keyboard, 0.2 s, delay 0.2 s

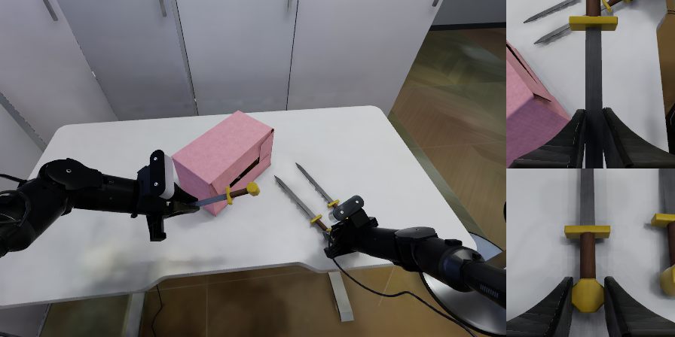R 190 581 297, -34 78 53, 84 0 55, 22. L -125 441 286, 67 68 30, 18 23 -95, 12. Camera 607, 0 76 65, 100 0 0

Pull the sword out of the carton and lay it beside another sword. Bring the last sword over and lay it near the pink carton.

R> x22 L> d7 f33 s11 k4 e3 j3 x12
